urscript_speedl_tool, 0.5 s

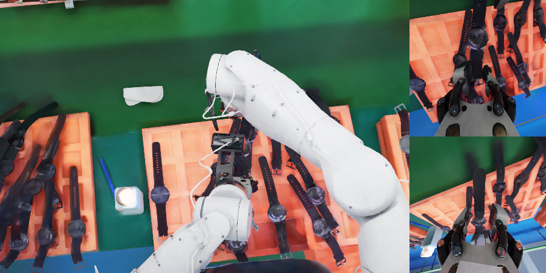R 97 1164 334, 15 99 -3, 97 -16 -19, 47. L 79 1172 202, 18 85 49, 98 -16 -9, 20. Camera 1280, 0 97 24, 100 0 0

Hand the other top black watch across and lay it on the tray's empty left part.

speedl(in_tool([0.060, 0.044, -0.017, 0.15, 0.24, -0.23]), a=5) # right
rq_move(187) # right
speedl(in_tool([-0.010, -0.016, -0.005, 0.03, 0.00, 0.00]), a=5) # left
rq_move(255) # left
